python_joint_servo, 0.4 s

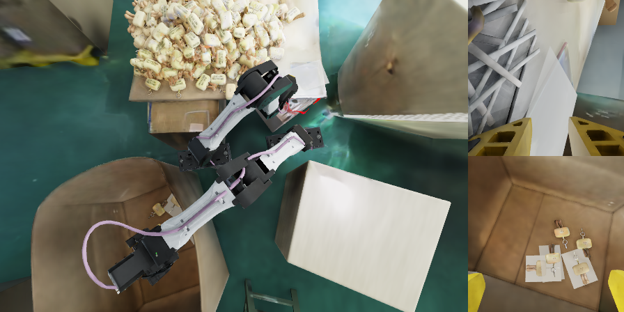R joints 118 141 129 -35 0 0, -303 384 264, -33 61 -73, 88 47 0, 93. L joints -62 151 63 59 -23 -101, 301 -245 33, 72 -52 -45, 35 -29 89, 27. Camera -115 23 866, 14 5 -99, -16 -98 -8
right.servo_j([2.064, 2.454, 2.258, -0.619, 0.003, 0.002])
right.gripper.move(0.093)
left.servo_j([-1.078, 2.634, 1.095, 1.026, -0.397, -1.757])
left.gripper.move(0.027)

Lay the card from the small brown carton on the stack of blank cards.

right.gripper.move(0.094)
left.servo_j([-1.054, 2.488, 1.197, 0.523, -0.293, -1.840])
left.gripper.move(0.028)
